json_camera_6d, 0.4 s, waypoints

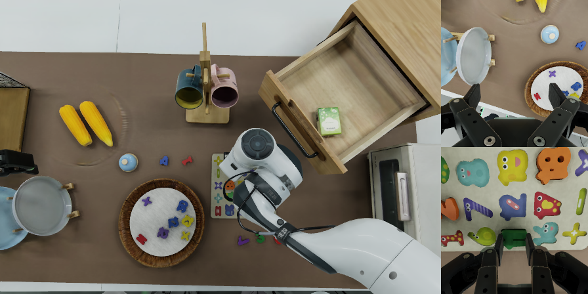R 77 43 840, 0 15 99, -100 -2 0, 32. L -432 64 500, -1 24 97, 94 -33 9, 87. Camera 859, 0 -15 -99
{"right": {"position": [0.077, 0.043, 0.840], "rotation": [-0.022, 0.989, -0.149, -1.000, -0.022, -0.002], "gripper": 0.032}, "left": {"position": [-0.432, 0.064, 0.500], "rotation": [-0.346, -0.910, 0.227, 0.938, -0.334, 0.089], "gripper": 0.087}}

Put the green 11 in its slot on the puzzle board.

{"right": {"position": [0.079, 0.044, 0.839], "rotation": [-0.018, 0.989, -0.149, -1.000, -0.018, 0.000], "gripper": 0.005}, "left": {"position": [-0.432, 0.064, 0.500], "rotation": [-0.346, -0.910, 0.227, 0.938, -0.334, 0.089], "gripper": 0.087}}
